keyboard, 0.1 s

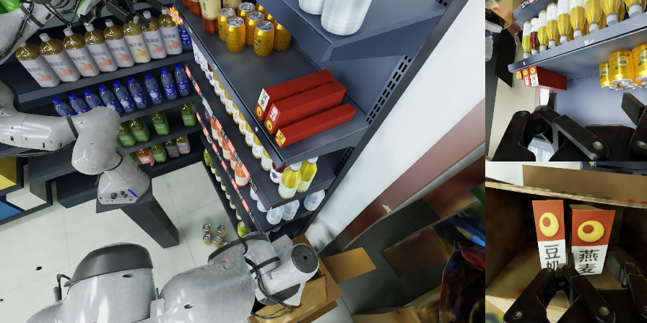R 137 981 117, -4 100 -3, 86 4 50, 51. L -245 387 730, 84 52 -18, 20 1 98, 88. Camera 545, 0 85 53, 100 0 0

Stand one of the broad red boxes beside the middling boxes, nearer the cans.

R> f2
